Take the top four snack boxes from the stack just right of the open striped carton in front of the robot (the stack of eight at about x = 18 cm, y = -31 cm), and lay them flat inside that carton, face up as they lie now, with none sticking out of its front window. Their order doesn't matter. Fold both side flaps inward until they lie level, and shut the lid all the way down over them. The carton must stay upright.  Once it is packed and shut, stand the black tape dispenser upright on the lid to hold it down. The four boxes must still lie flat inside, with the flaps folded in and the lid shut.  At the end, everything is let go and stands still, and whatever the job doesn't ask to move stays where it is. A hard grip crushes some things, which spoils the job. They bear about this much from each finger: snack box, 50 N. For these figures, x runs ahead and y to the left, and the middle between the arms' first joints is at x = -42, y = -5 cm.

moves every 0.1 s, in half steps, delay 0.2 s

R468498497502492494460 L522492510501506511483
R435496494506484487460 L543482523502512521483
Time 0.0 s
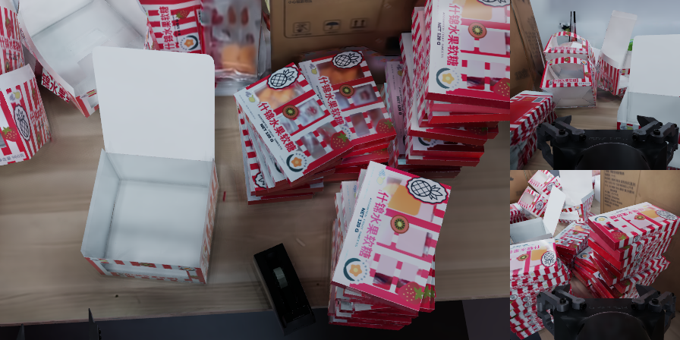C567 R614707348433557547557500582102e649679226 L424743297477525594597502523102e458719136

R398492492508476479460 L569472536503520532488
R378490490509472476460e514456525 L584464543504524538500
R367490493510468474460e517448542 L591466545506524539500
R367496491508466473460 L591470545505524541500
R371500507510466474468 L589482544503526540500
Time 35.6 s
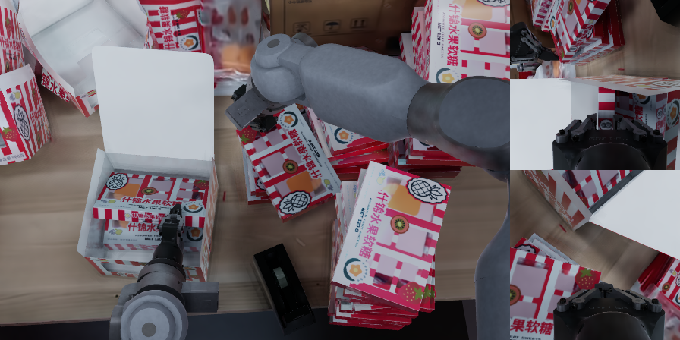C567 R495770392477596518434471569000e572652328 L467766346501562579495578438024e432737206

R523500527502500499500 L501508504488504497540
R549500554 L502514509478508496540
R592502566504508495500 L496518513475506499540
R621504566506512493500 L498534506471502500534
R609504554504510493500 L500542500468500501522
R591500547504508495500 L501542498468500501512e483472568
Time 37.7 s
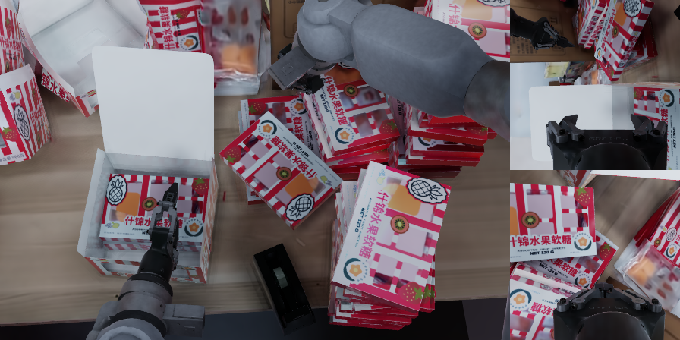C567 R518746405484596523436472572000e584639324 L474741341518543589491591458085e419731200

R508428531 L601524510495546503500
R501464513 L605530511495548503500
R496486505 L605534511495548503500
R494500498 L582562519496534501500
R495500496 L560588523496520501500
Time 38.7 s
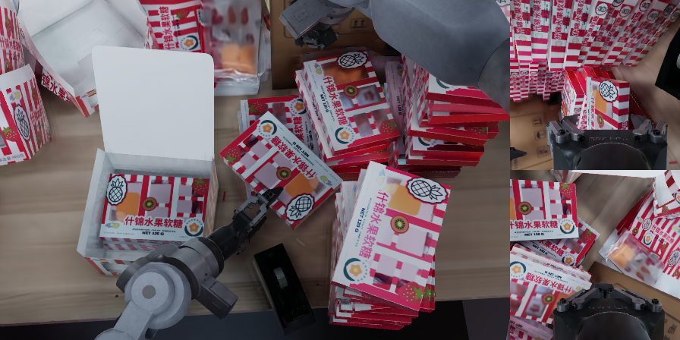C567 R520731411484596524437471572000e584634323 L511762347560548565467588466085e423731218

L503504497
L503504497
L502502499
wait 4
L504508509500502500500
L509516519
L517520530
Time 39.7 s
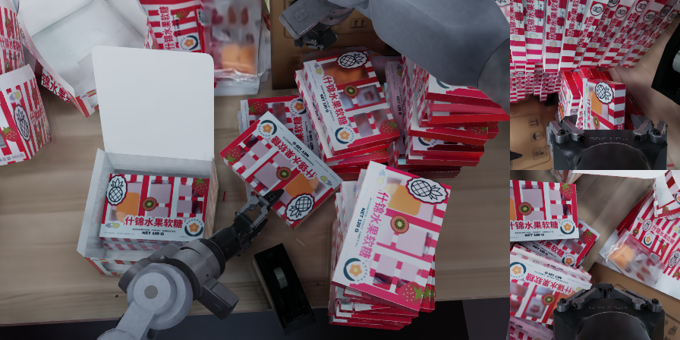C567 R520731411483596524437471572000e584634323 L512763347560547564467588466085e425731219

L524522532
L527522530
L521520529
L510512517e502492521
L500504506e492492512
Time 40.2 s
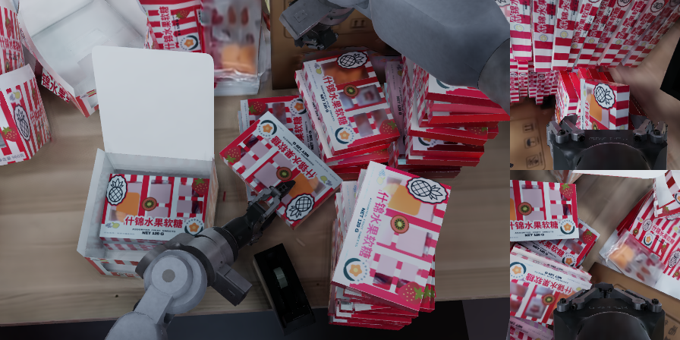C567 R520731411483596524437471572000e584634323 L518768354561547564467588466085e429732224

L495500503
L495500503
L495500503
L495500503
hold
hold
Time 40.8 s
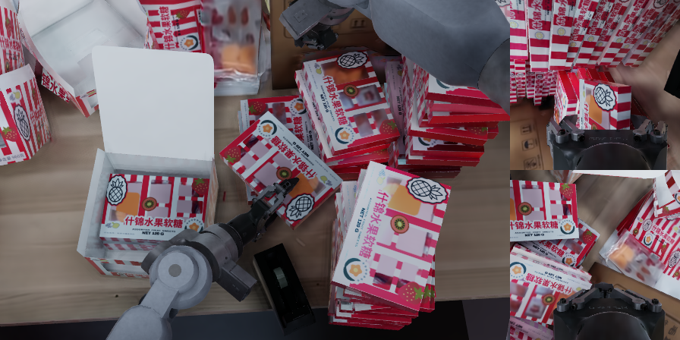C567 R520731411483596524437471572000e584634323 L518768355560548564467588466085e429731226

hold
hold
L499488498503500497460
L497476497506502493460
L496468493509502492460
L496464491510500493460
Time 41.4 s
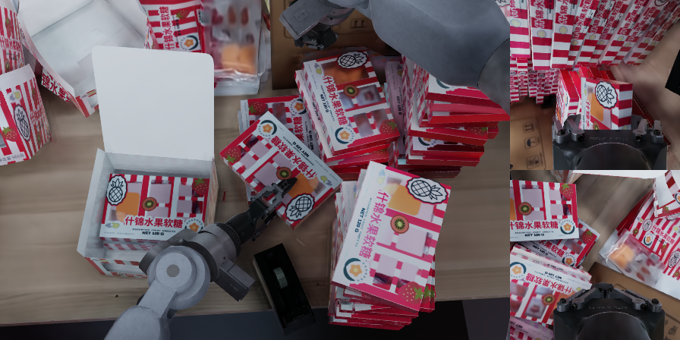C567 R520731411483596524437471572000e584634323 L517766355562545565468589468056e428731225

L499466489510500493466
L500468492510502493479e482496489
L507464510502498499486e495494511
L519452528499492502488
L535410539499486502488
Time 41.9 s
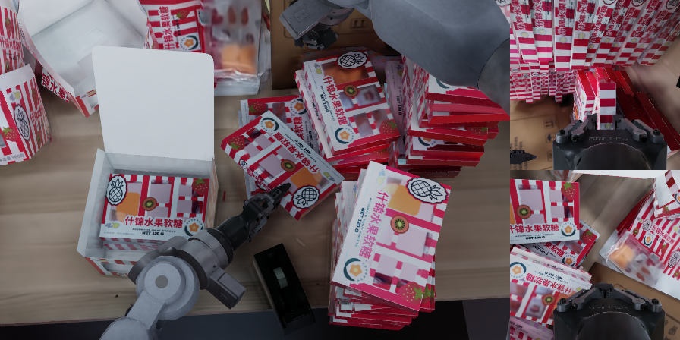C567 R520731411483596524437471572000e584634323 L516759355563538568473592473023e426730224

L538388536497482503488
L527368501497478503490e515488544
L512370466497474503490e500486529
L492398425499476502490
L475418404502476501490
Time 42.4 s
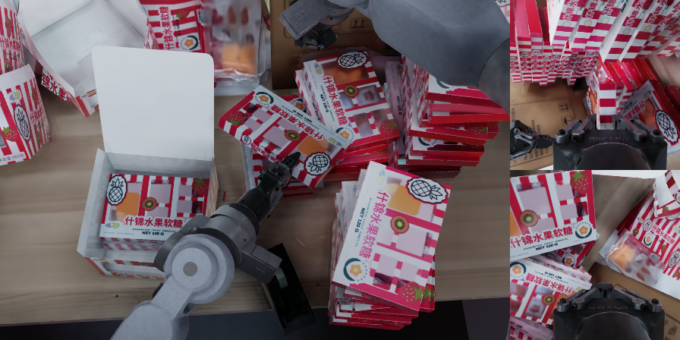C567 R520731411483596524437471572000e584634323 L519736358545545577475589462023e429729230

L446460399498474501490
L432476410498474499490
L408500443498474499490
L397514468498476499490e494520419
L384524498498476501490e507524425
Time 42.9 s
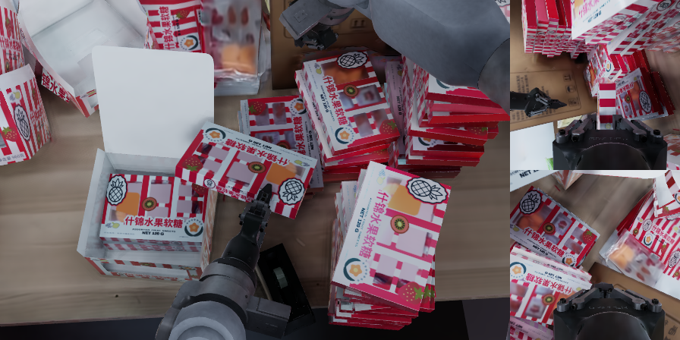C567 R520731411483596524437471572000e584634323 L503728338524548585484588455023e424730221

L388530512496478499490
L387528524498478501490
L388530526498480501490e507510467
L415524520498484499490e521516469
L437520511498488499490
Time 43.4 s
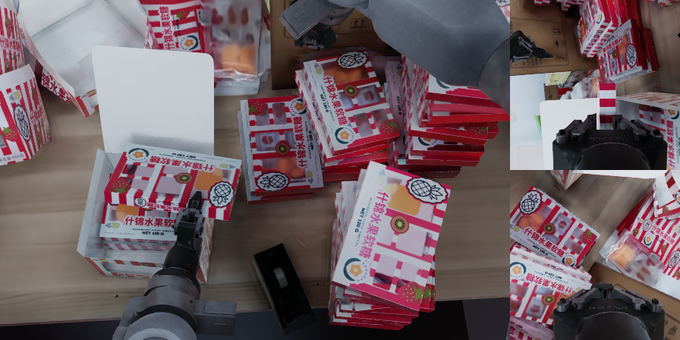C567 R520731411483596524437471572000e584634323 L474735341507550586492587451023e422732208

L474506505
L489500501e508504494
hold
hold
hold
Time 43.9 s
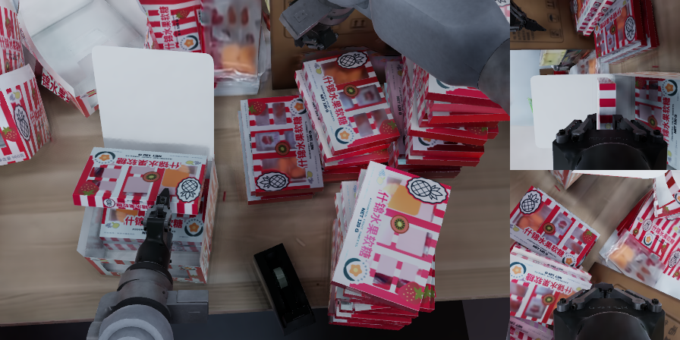C567 R520731411483596524437471572000e584634323 L466737342502551586495586449023e425734204

hold
L502508501500500492490
L502516501500500485490
L495526503499500489490
L493526504498500491490
L493530504499500498490e518510487
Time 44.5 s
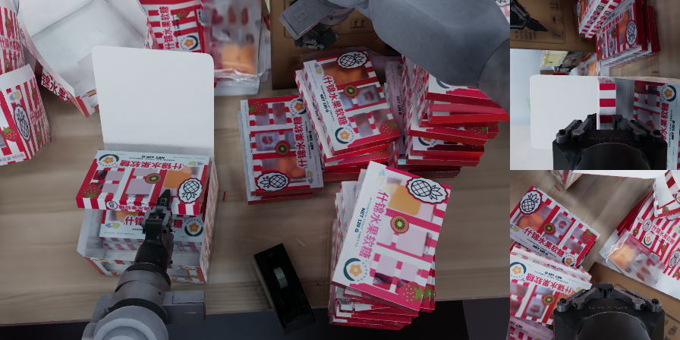C567 R520731411483596524437471572000e584634323 L466740343506550586501586450023e426735202

L491532504497500503490e517508490
L502538501498500508490
L506540502499498512490
L512562501498500508490
L507576504
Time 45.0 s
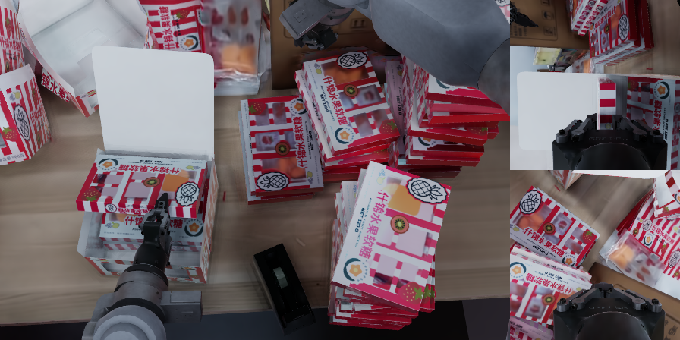C567 R520731411483596524437471572000e584634323 L465748343504552586497586448023e429736199

L500576500
L502562501
L501530502
L500514500
hold
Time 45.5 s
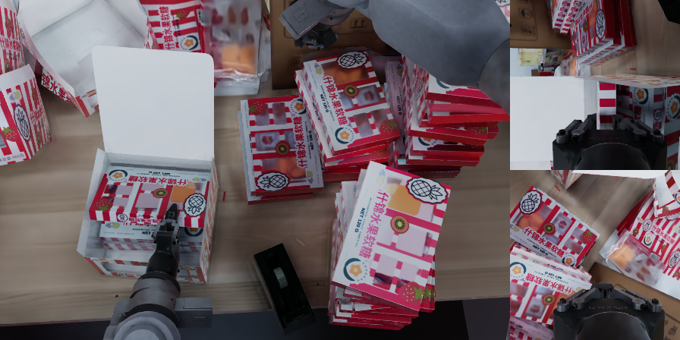C567 R520731411483596524437471572000e584634323 L466762344503552585496585448023e431737197

hold
hold
L503506505489502501540
L504512509477504500540
L501510517473506501540
L497516518471506500535
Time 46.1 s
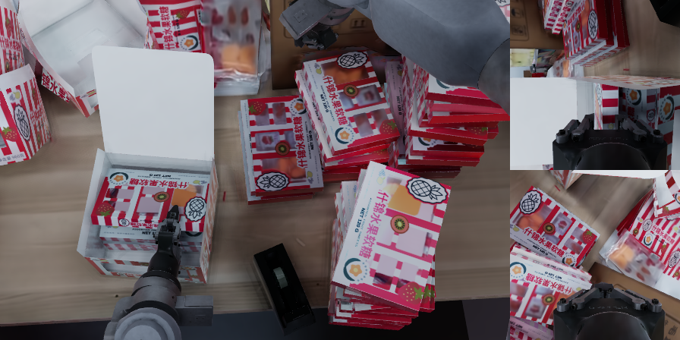C567 R520731411483596524437471572000e584634323 L467764344505559580495580441050e431737201

L496520507468502501523
L495518496468500503512
L499512489470500504500
L496508486470500504500e472466569
L499464496487500501500e460462551
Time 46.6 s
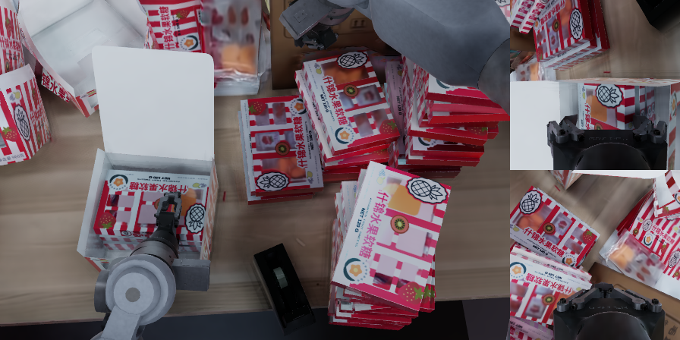C567 R520731411483596524437471572000e584634323 L466768344505580560492560421084e429734218

L491422508506498502500
L524402526521500498500
L547392547532500497500
L586426533523500498500e522498533
L613460511513502499500e538500542
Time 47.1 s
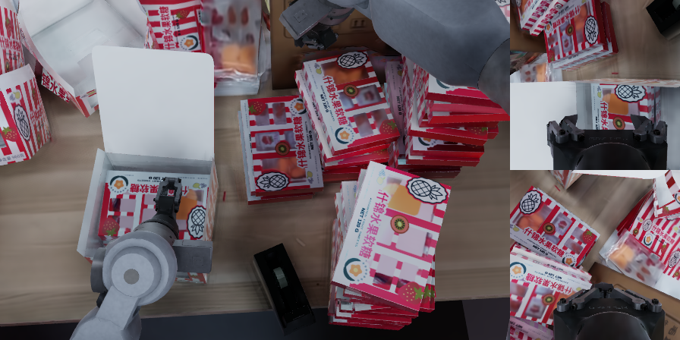C567 R520731411483596524437471572000e584634323 L471751349506575566494566425084e427729227

L581518500506504500500
L530560498
L474562497
L448534500
L447526504
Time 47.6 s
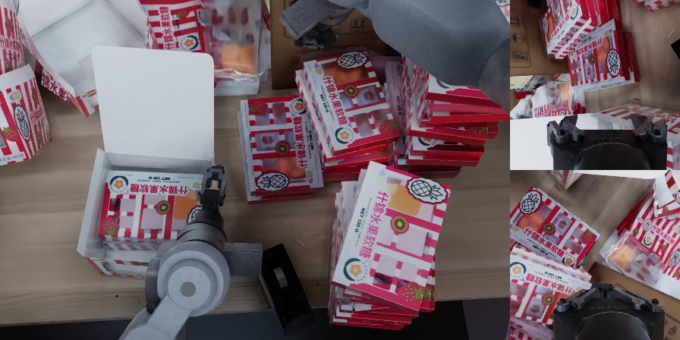C567 R520731411483596524437471572000e584634323 L485754350507571570493571430084e432731229

L463542500
L470496498
L463442498
L427428508
L397448512
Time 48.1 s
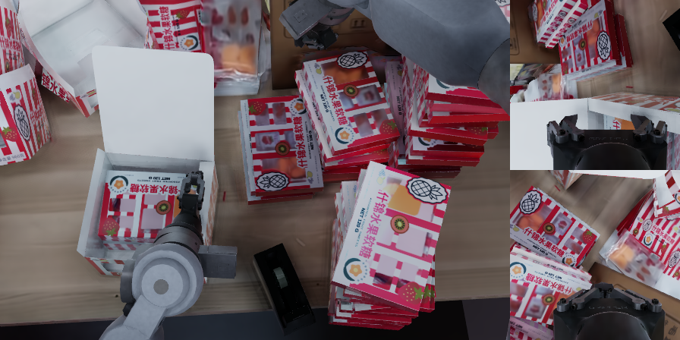C567 R520731411483596524437471572000e584634323 L475752351506571570494570429084e426730225

L368482510
L370492513
L364502511
L364500511
L364502511
